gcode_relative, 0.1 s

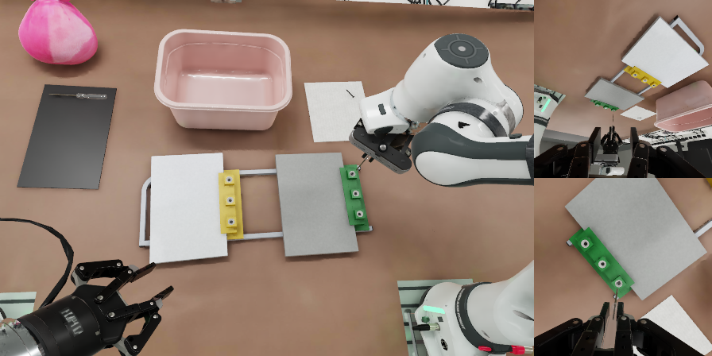R 352 -333 151, 2 -1 -100, 60 80 0, 10. L 65 97 318, 46 -58 -67, 78 62 0, 38. Camera 10 -9 859, 37 -11 -92, -4 -99 10

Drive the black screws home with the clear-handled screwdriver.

T1 G91 G1 X1.0 Y0.2 Z-0.5 A-0.1 B0.0 C2.9 S0.0
T2 G91 G1 X0.0 Y0.0 Z0.0 A0.0 B0.0 C0.0 S38.2
